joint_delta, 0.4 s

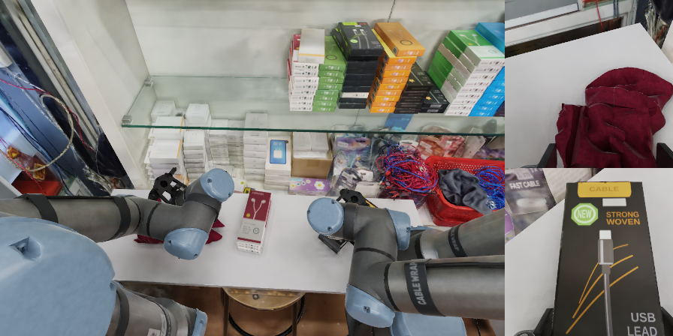R joints -19 -70 -158 -57 62 121, 294 -251 23, 36 -38 -85, -72 -69 0, 88. L joints -102 -83 -151 -37 131 -85, 281 289 74, 13 64 -75, 96 -28 -7, 88. Camera -119 -6 773, 66 4 -75, 4 -100 -2

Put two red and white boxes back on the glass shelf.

L434635505426481590500
